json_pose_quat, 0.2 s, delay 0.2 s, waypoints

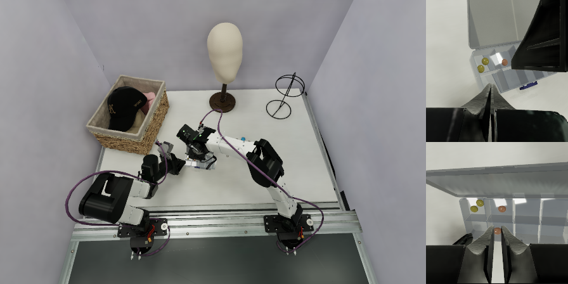R 301 87 47, 39 10 -92, -26 -94 -21, 9. L 283 145 40, 72 -61 -32, -50 -78 38, 0. Camera -170 16 945, 53 -1 -85, -3 -100 0
{"right": {"position": [0.301, 0.087, 0.047], "rotation": [0.080, -0.967, 0.151, -0.189], "gripper": 0.009}, "left": {"position": [0.283, 0.145, 0.040], "rotation": [0.309, 0.803, -0.119, 0.496], "gripper": 0.000}}

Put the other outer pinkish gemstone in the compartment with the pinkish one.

{"right": {"position": [0.317, 0.091, 0.065], "rotation": [0.100, -0.956, 0.168, -0.217], "gripper": 0.000}, "left": {"position": [0.278, 0.151, 0.026], "rotation": [0.299, 0.823, -0.105, 0.471]}}
